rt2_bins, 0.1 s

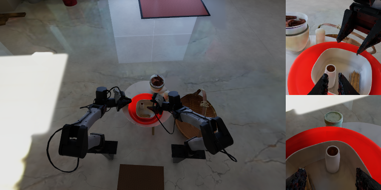R 262 -26 131, 31 84 -44, 94 -35 -1, 55. L 258 108 175, 32 -91 -27, -93 -35 7, 14. Camera -197 13 998, 52 1 -85, 5 -100 1

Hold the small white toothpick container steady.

1 128 128 128 128 128 128 105 128 128 128 128 128 128 217
